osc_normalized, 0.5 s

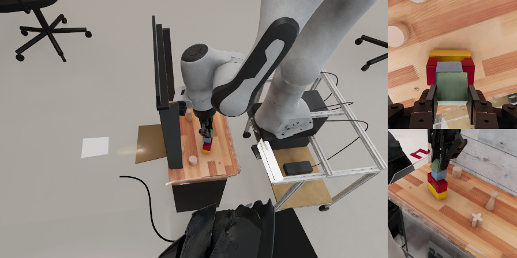R 273 62 115, -16 5 -99, -33 -94 0, 28. Camera 396 537 819, -8 -57 -82, -99 14 1

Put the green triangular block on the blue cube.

[0.010, 0.008, -0.008, 0.003, 0.002, -0.003, 1.00]
